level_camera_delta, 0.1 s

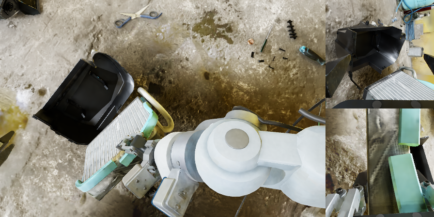R -22 558 -20, -50 87 0, -70 -40 59, 44. L -289 610 13, 41 44 80, 39 -87 29, 100. Camera 878, 11 98 15, 99 -11 0

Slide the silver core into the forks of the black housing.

R476487514507495503456 L500500500500500500501
